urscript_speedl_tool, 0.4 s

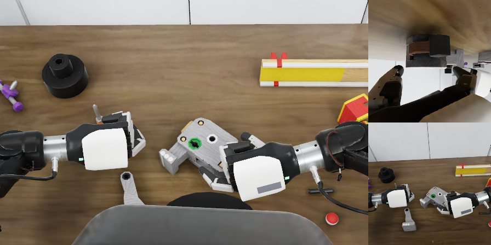R 29 806 420, -55 50 67, -77 0 -64, 90, tips -5 82 187, -4 192 181, -14 122 115, -33 124 111, -52 127 109. L -160 828 505, 31 49 81, 94 0 -35, 7, tips 9 130 175, 7 156 172, 17 123 114, 36 124 110, 55 127 108. Camera 864, -5 85 52, 100 6 0

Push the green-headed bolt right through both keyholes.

speedl(in_tool([0.000, 0.000, 0.000, 0.00, 0.00, 0.00]), a=5) # right
rq_move(20) # right
set_thumb([0.000, 0.000, 0.000]) # right
set_index([0.000, 0.000, 0.000]) # right
set_middle([0.000, 0.000, 0.000]) # right
set_ring([0.000, 0.000, 0.000]) # right
set_little([0.000, 0.000, 0.000]) # right
speedl(in_tool([0.000, 0.000, 0.000, 0.00, 0.00, 0.00]), a=5) # left
rq_move(255) # left
set_thumb([0.000, 0.005, -0.003]) # left
set_index([0.000, 0.000, 0.000]) # left
set_middle([0.000, 0.000, 0.000]) # left
set_ring([0.000, 0.000, 0.000]) # left
set_little([0.000, 0.000, 0.000]) # left
